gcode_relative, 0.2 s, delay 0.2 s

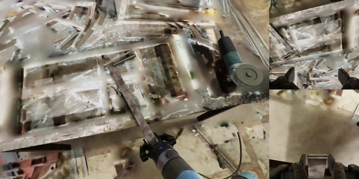R 323 1 0, 42 25 -87, -50 87 0, 47. L 375 361 420, 48 1 -88, 2 100 2, 88. Camera 282 57 670, 35 2 -93, 3 -100 -1

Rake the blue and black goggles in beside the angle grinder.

T1 G91 G1 X0.3 Y-0.1 Z0.1 A0.0 B0.0 C0.0 S6.7
